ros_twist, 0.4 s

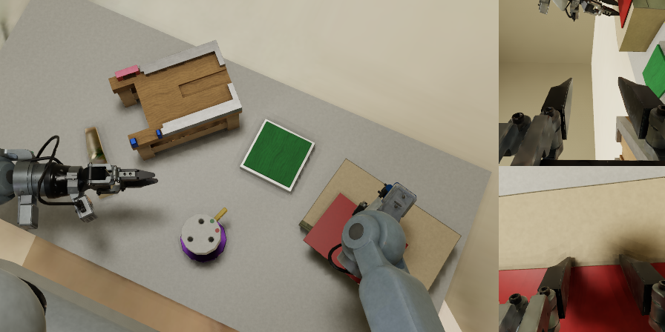R 435 -327 115, 33 -8 -94, -24 -97 0, 45. L 307 99 215, 44 -90 -1, -4 -1 -100, 40. Camera 140 -180 1380, 22 10 -97, 41 -91 0

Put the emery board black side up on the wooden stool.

right_twist: {linear: {x: -0.002, y: 0.005, z: 0.000}, angular: {x: 0.01, y: 0.00, z: 0.00}}
right_gripper: {position: 0.046}
left_twist: {linear: {x: 0.000, y: -0.002, z: 0.002}, angular: {x: -0.01, y: -0.07, z: -0.04}}
left_gripper: {position: 0.040}
